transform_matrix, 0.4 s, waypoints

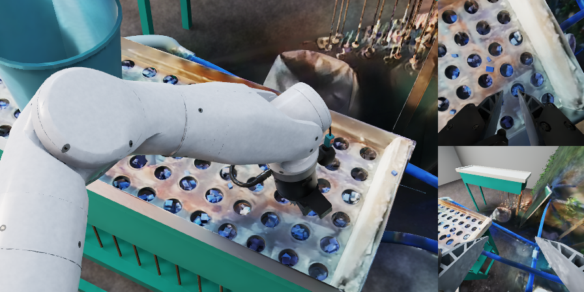R 554 -292 240, 78 22 -59, 29 -96 2, 82. L 507 65 48, 12 -12 -99, -56 -83 3, 25. Camera 3 2 865, 57 23 -79, 36 -93 -2
right matrix: 0.556 0.287 0.781 0.554 0.186 -0.958 0.219 -0.292 0.810 0.023 -0.585 0.240; gripper: 0.082
left matrix: 0.820 -0.559 0.124 0.507 -0.547 -0.829 -0.119 0.065 0.169 0.030 -0.985 0.048; gripper: 0.025

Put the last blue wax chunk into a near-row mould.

left matrix: 0.706 -0.681 0.196 0.568 -0.652 -0.732 -0.196 0.081 0.277 0.011 -0.961 0.037; gripper: 0.027
